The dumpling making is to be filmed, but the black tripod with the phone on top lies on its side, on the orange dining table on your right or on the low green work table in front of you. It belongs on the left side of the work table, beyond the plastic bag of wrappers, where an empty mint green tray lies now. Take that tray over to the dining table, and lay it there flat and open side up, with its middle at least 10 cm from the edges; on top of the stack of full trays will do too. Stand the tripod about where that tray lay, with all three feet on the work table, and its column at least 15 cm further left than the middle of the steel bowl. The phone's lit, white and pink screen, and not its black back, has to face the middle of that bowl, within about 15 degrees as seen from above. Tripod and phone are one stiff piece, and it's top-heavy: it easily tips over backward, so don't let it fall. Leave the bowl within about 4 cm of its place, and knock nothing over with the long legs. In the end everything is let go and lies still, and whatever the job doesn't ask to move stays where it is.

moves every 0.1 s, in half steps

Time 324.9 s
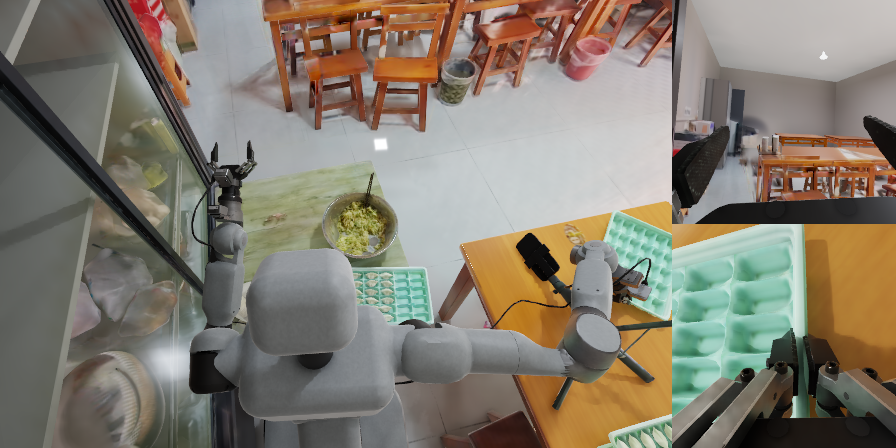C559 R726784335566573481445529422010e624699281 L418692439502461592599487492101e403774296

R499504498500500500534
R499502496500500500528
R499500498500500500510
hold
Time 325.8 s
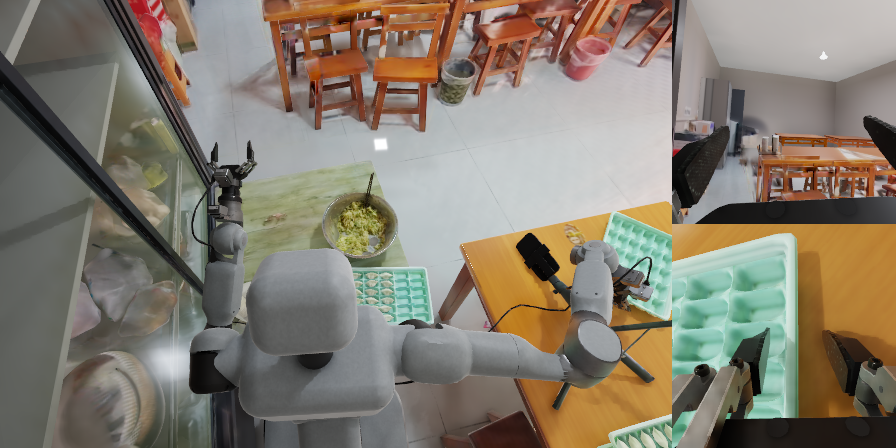C559 R725779333566572479445527421049e623701278 L418692439502461592599487492101e403774296

R462416506506500500527
R463412510504498501519
R477450508504498501512
R494482508
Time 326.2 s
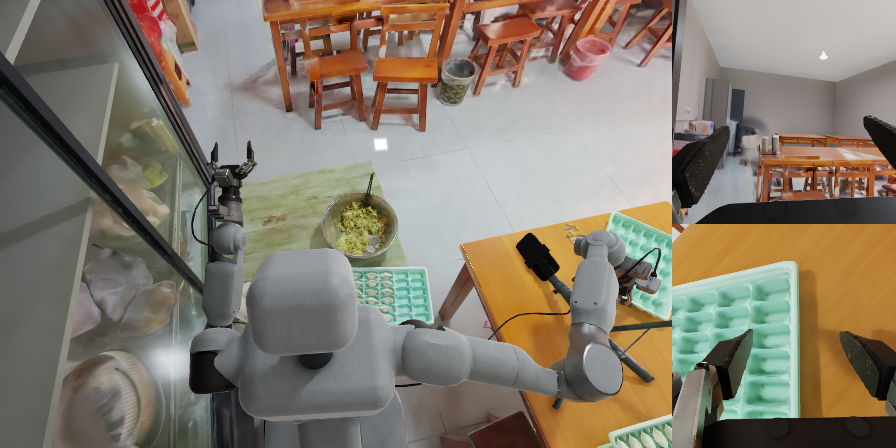C559 R719766334566573481445529422071e622706271 L418692439502461592599487492101e403774296

hold
hold
hold
hold
R504498499e500498500
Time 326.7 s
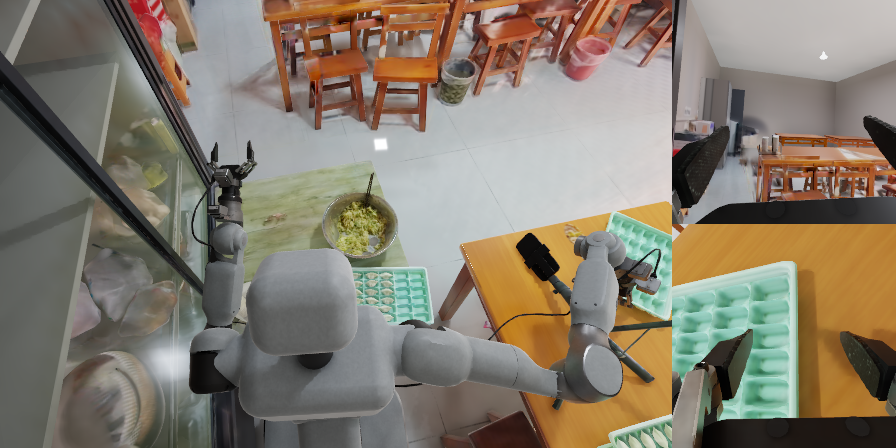C559 R719766334566573481445529422071e622706270 L418692439502461592599487492101e403774296

R513496501498496494500e499498498
R525490500497492490500e498500492
R533486500496486486500e498500486
R542478501495482483500e497500480
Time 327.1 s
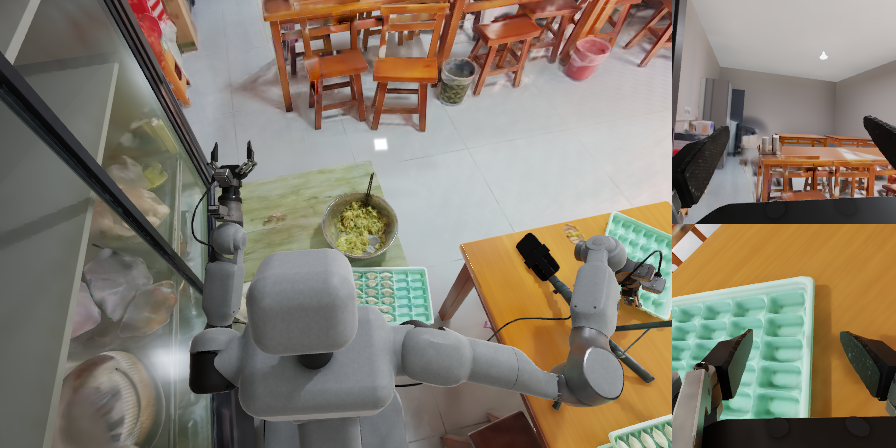C559 R725763334573567485454532417071e621706268 L418692439502461592599487492101e403774296

R547472504492478479500e496498478
R550466508492474477500e495496474
R548460510491470473500e494494469
R545454515488466472500e492492463
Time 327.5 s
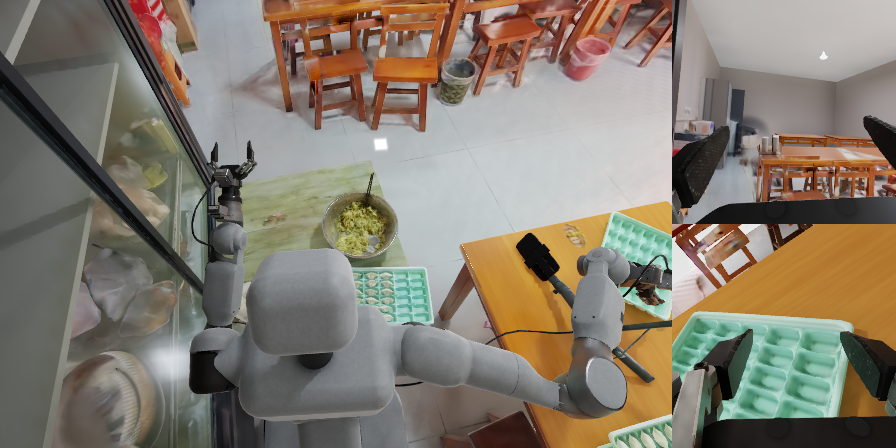C559 R735755337586552498478533408071e620705262 L418692439502461592599487492101e403774296

R537452523487462473500e492488461
R526448528485458473500e489482459
R515450531483454476500e488476456
R501452535479452477500e486472456
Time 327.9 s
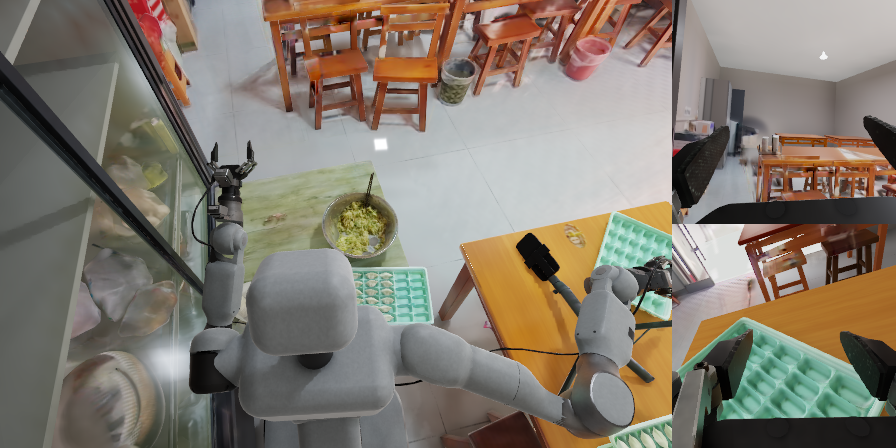C559 R740744344591535522515523404071e618701254 L418692439502461592599487492101e403774296

R486456539475450478500e486468456
R468466542474446480500e484462457
R454476537471446485500e483456459
R441490528468448488500e481450461
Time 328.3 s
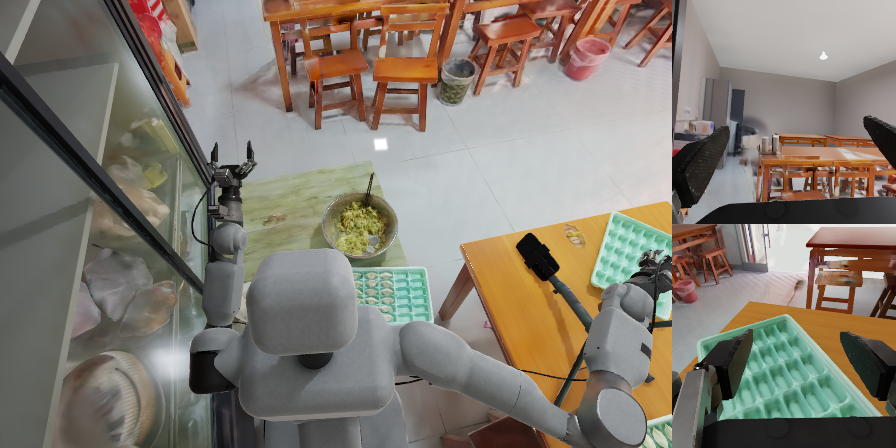C559 R733738353581531550553501415071e615694246 L418692439502461592599487492101e403774296

R428498523467446492500e481446466
R416512512464448495500e479442468
R412518496460452498500e478440473
R405528486459452503500e478438479
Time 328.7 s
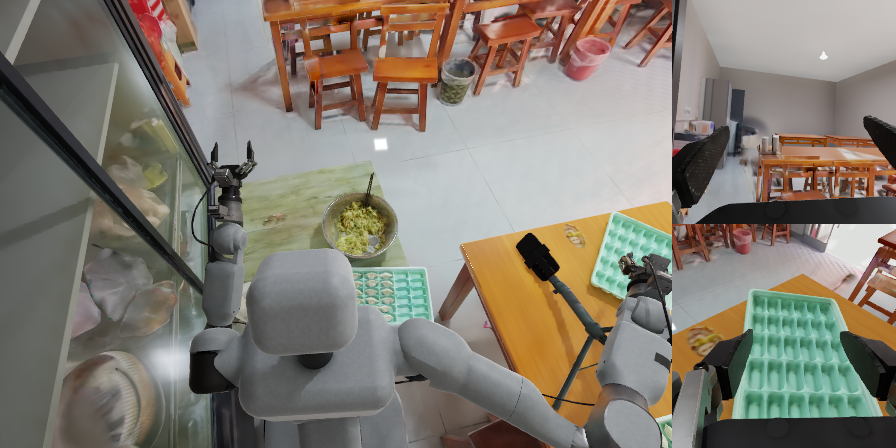C559 R715741355559545567580480444071e611682240 L418692439502461592599487492101e403774296

R404530474458454505500e479436483
R408534456456460507500e478434487
R410530449457464509500e478436494
R414528440457468511500e479438497
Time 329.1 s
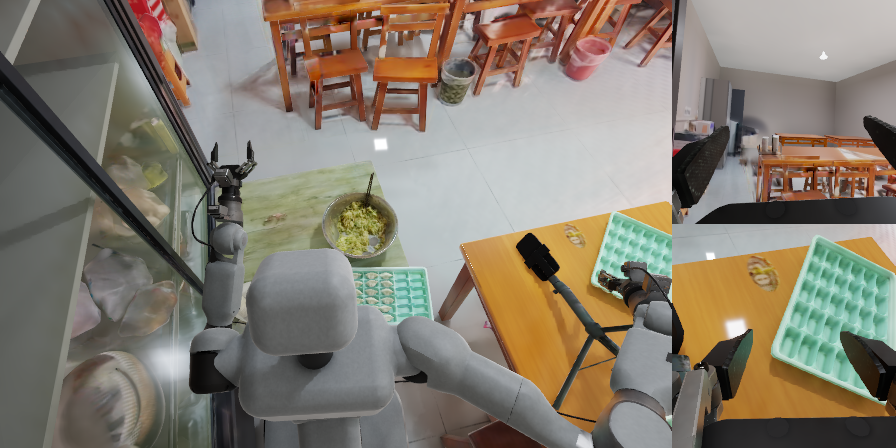C559 R696748346535569563594473477071e607670237 L418692439502461592599487492101e403774296

R420522432460474513500e477440500
R428516430462478512500e478444504
R434512431464480512500e481448507
R441506435468484511500e482454509
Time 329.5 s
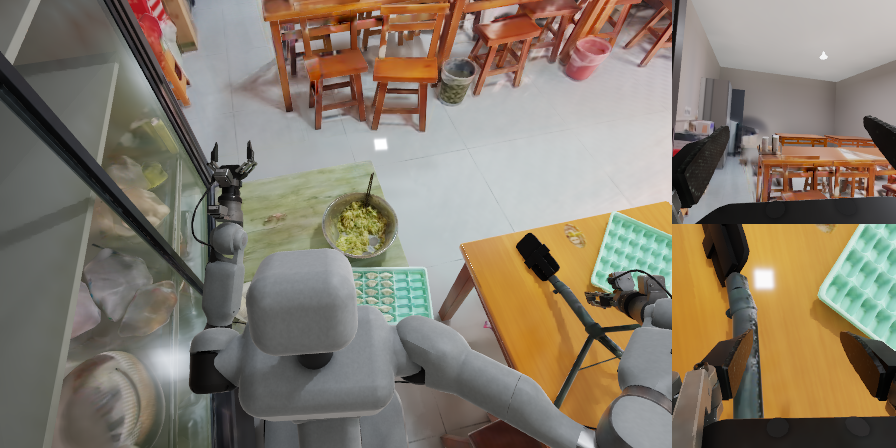C559 R681751331519586547598479499071e603659238 L418692439502461592599487492101e403774296

R449502441472488510500e484460508
R458498449475490509500e486466508
R466496459479494506500e490474509
R478496471485496504500e491480506
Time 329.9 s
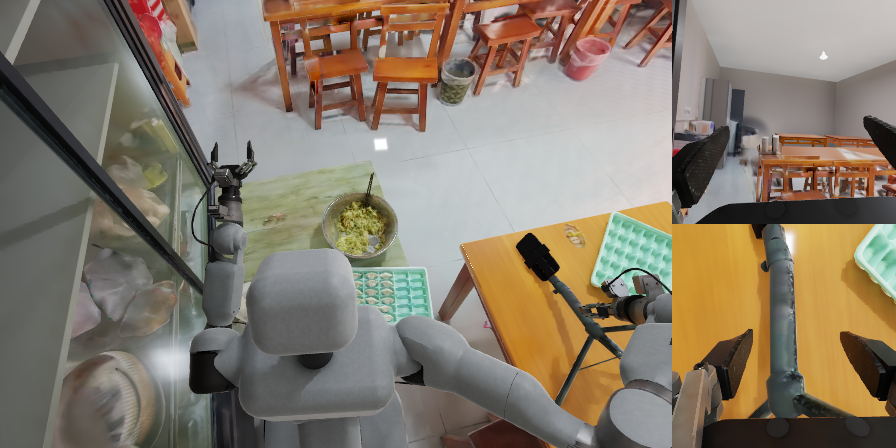C559 R673751322512594533599485508071e600653240 L418692439502461592599487492101e403774296

R486498485493496504500e495488505
R496500493e499496502
R501498498
R503498497
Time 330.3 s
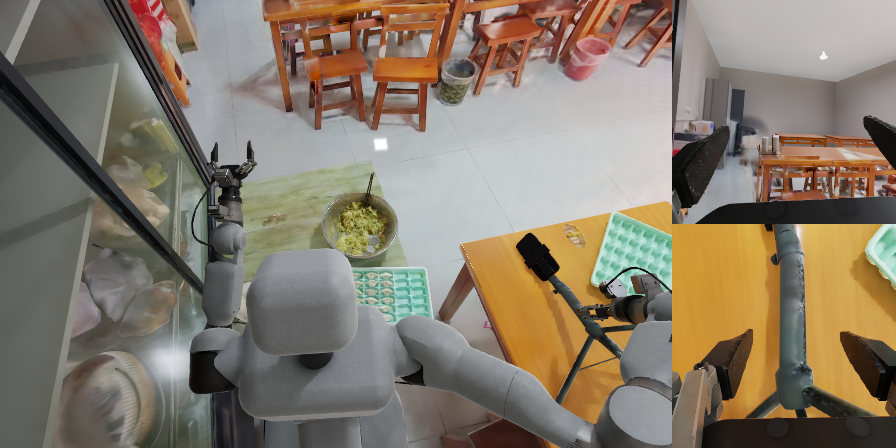C559 R671751320510595531599487510071e600652240 L418692439502461592599487492101e403774296

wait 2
R504522507
R506546513499498498500
R503564520500496500492
R501564518501496502492
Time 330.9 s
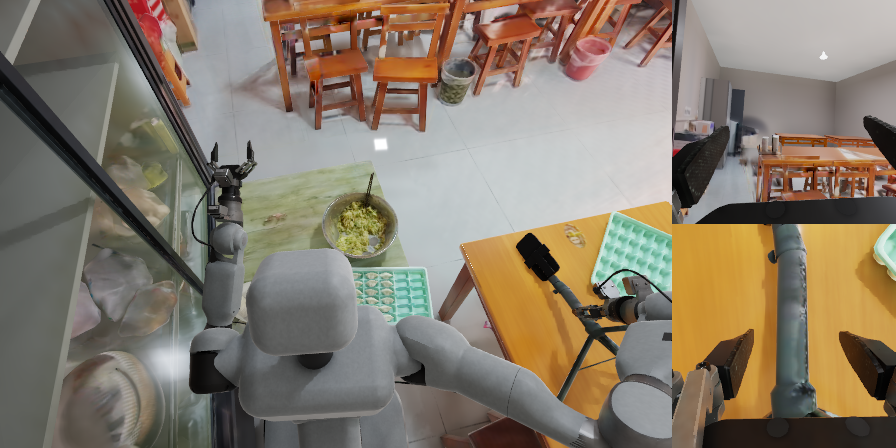C559 R672759323510595531598486511068e603655242 L418692439502461592599487492101e403774296

R503562518500496500490 Le485494500
R507560517500498500494e525520524 Le483494498
R503536512500498500460e515510519
R502514501498500501460
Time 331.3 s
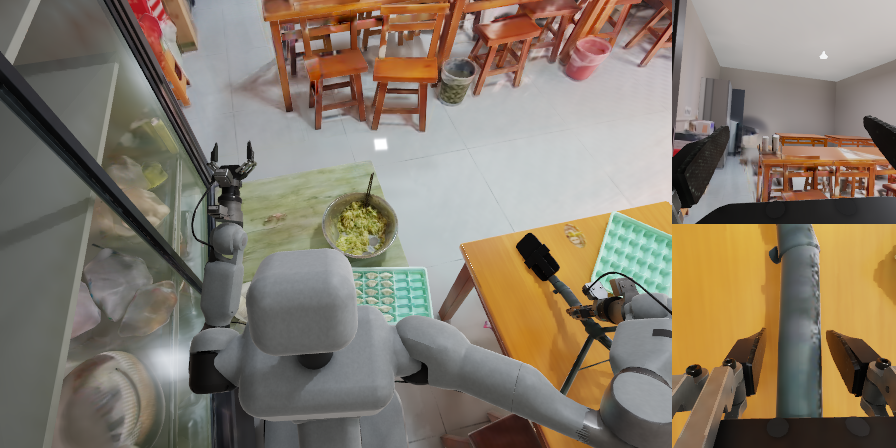C559 R673768326509595531598486513041e607659246 L418692439502461592599487492101e401773296

R504502499500500500460
R502500499500500500468
R502500499500500500470
R500500500500500500470
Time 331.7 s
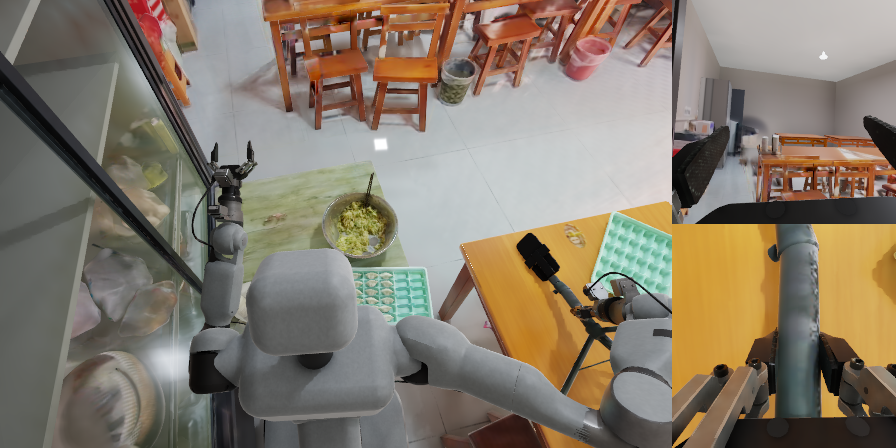C559 R673768325509595531598486513030e607658246 L418692439502461592599487492101e402773296

R500500500500500500470
hold
R500500500
R500490500 L528510495495506489495
R500478500 L557520487489510480495
R502474501 L560520486489510482500
R505466503 L558518485489510482494e515506494
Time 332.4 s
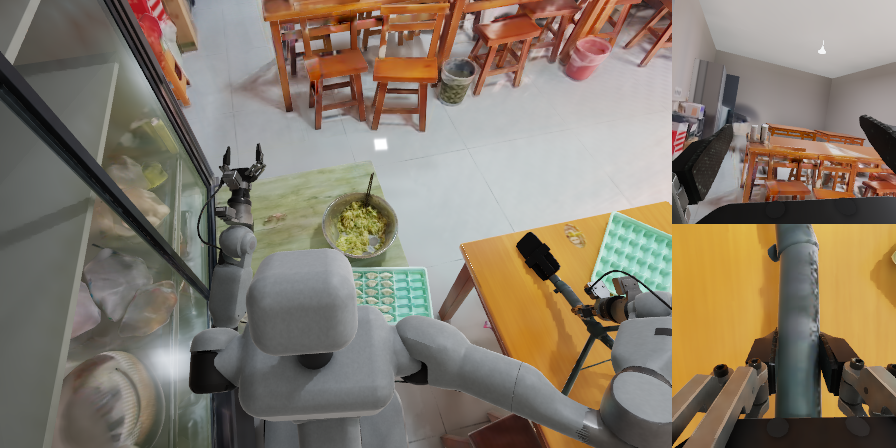C559 R672766325508595530598487513030e606657246 L427695438503467594596475488095e407775295

R501462504 L562524486488510478495e511504495
R502464506 L560520486490510484500
R497460511 L560522486489510482494
R490452515 L562524486488510478494
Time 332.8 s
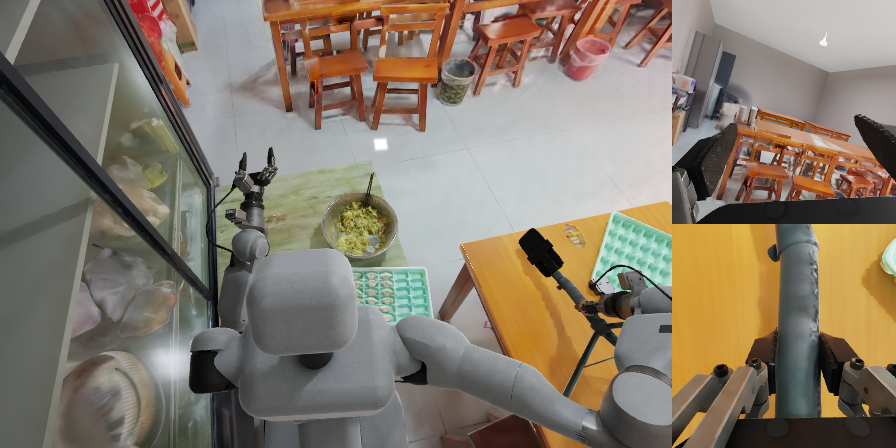C559 R672759326509595530598487513030e605655245 L438700435505474597591461485089e410776295

R491452515 L560522486489510482500e499500502
R491452515e485470504 L559520487489510482494e483494507
R488450516e482464509 L564520485487512483495
R491454513 L560516486490510484500
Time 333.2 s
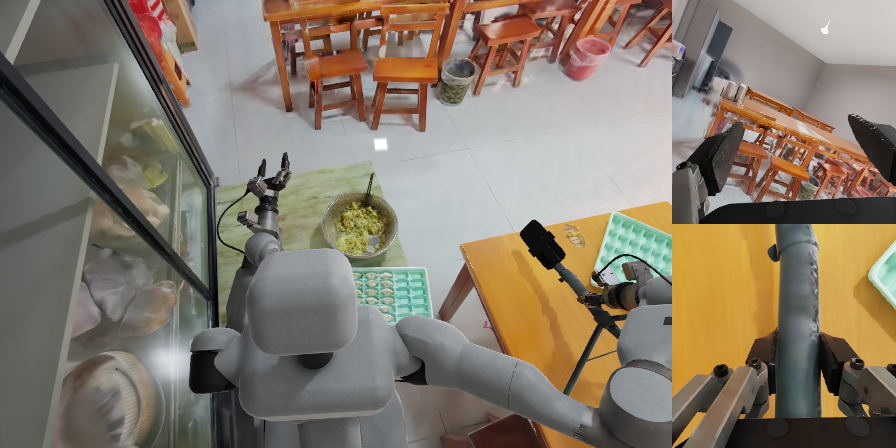C559 R670750329509595531598487513030e602650246 L450704433509482598584448482082e412777295

R491456513 L557516487491508482494e504500507
R491456513 L559522487489510480494e490496511
R491454515 L559518487490510484500
R496470509e485470512 L533508491496506491500
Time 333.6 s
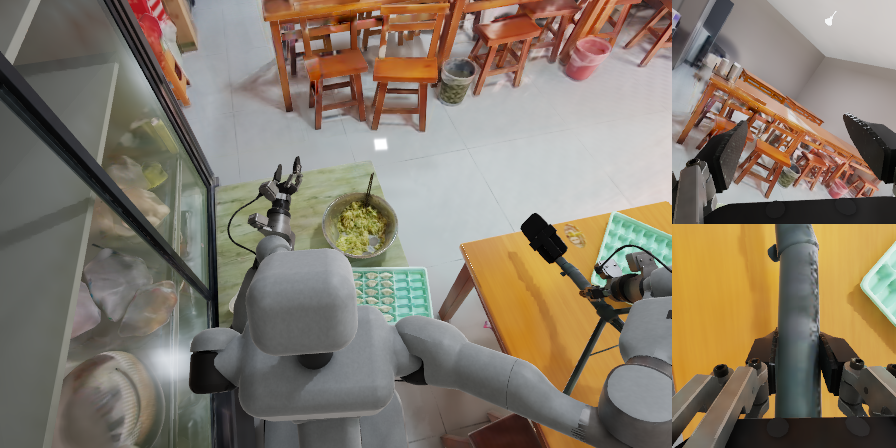C559 R668743331508595531598487513030e600647247 L460708431513488598576437482076e413777297

R496476507e486468516 L527508493496504493495e477492514
R499478504 L525510493494504491495e468488519
R498474507 L531506494496506493500
R496476507 L523504494497504495500
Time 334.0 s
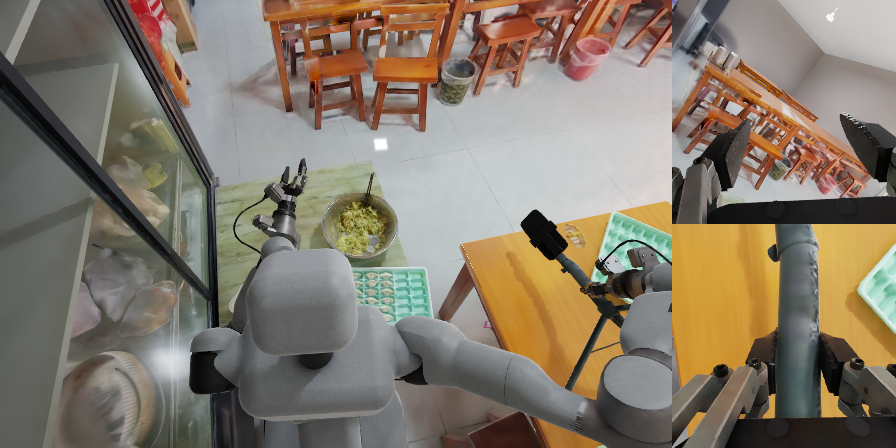C559 R667740332509595530598487513030e598643249 L465710430515490598571432482071e411776299

R497480505 L518508497497504495500e483492513
R497482505e487478514 L515506496497502495500e472488518
R499484504e488474516 L514504496498502499500
R502486501 L518502497499504496500
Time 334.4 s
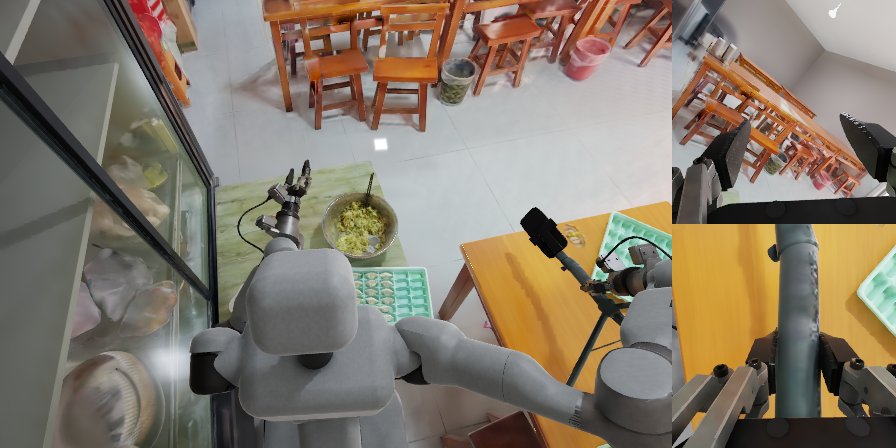C559 R666738332508595530598487513030e597640251 L468711429516492598569430483071e408774301

R503486503 L512502497
R502484506 L512504497497502497500e483490513
R501486504 L508506500e481490513
R503490503e493488506 L504498501
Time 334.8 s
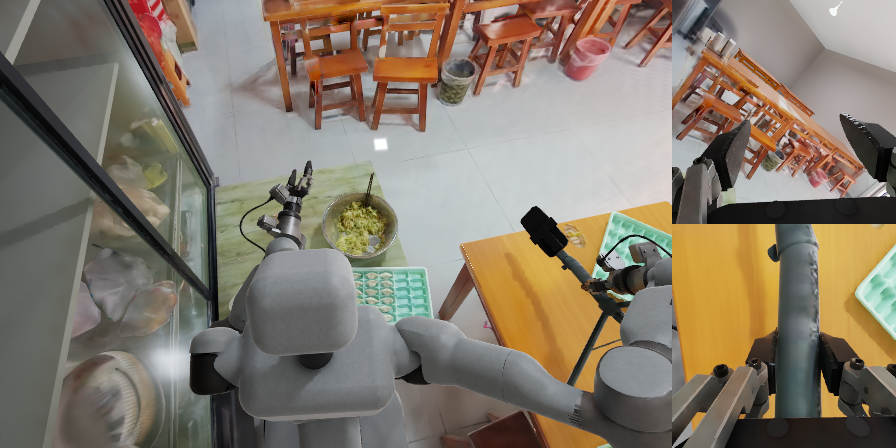C559 R666737333508595531598487513030e597639251 L469712429517493598567428483071e406773303

R502492501e493490506
R504492499
R506492498
R502494501
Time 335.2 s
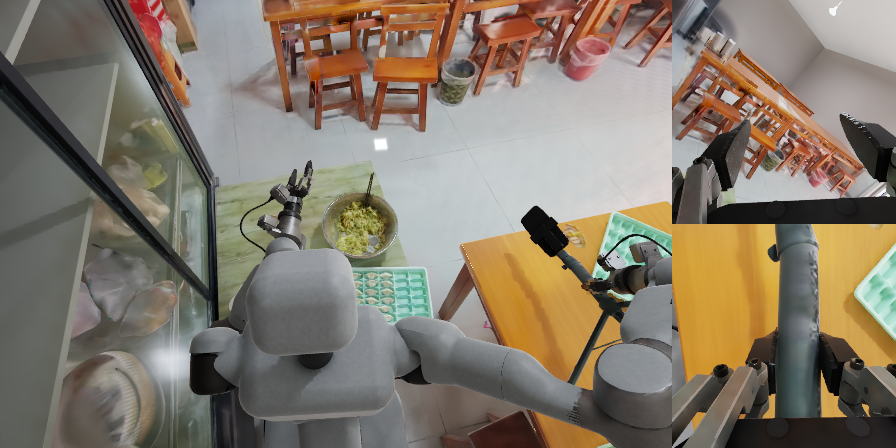C559 R666736332509595530598487513030e596638252 L469711429517493598567428483071e406773303

R501496502
R501498502
hold
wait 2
R495508528501492496490e509508502
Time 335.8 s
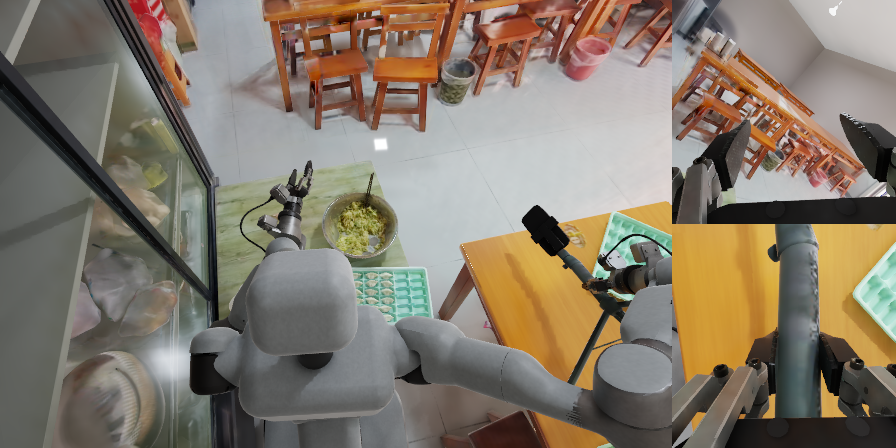C559 R667736333510595531598485514030e597639252 L469712429517493598567428483071e406773303

R477526601509472485490e536534509
R439536707522446475490e566570522
R379514799539426467490e587600539
R403492704530450480490e555568527
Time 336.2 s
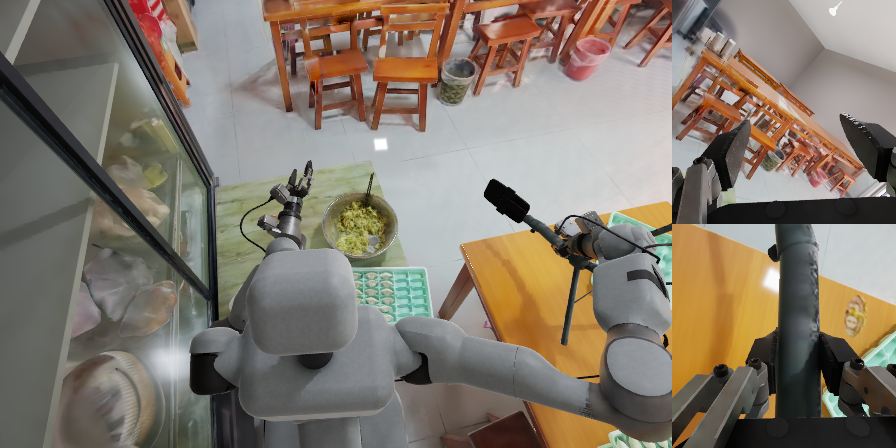C559 R655741373513586549583463542030e608652257 L469712429517493598567428483071e406773303

R368442719543448476490e550574534
R335376767566440462490e559600553
R331396706551450482490e544576542
R331370652552458484490e532566541
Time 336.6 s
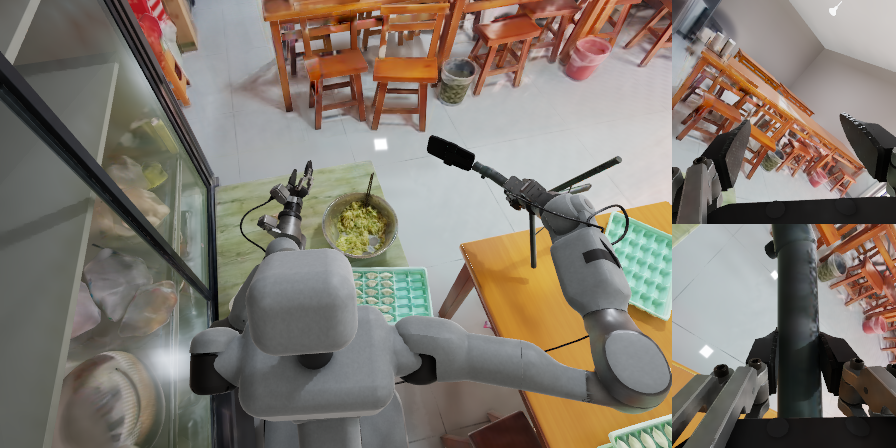C559 R629723414506562579558434548030e617666265 L469712429517493598567428483071e406773303

R355338638560466478490e529570546
R364374596543470491490e521552534
R423428539524484496490e509526518
R480468518512496497490e504512507
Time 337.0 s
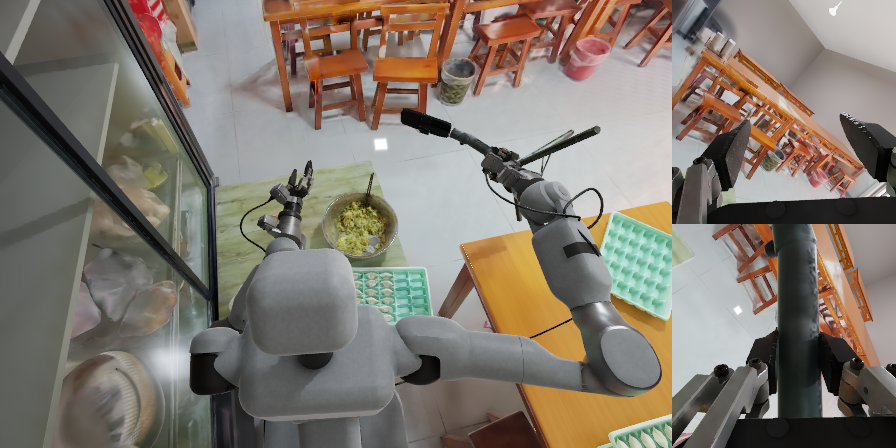C559 R610703430497540592545419537030e621674270 L469712429517493598567428483071e406773303

R480478510506496500490
R492490502
R496492501
R497494503
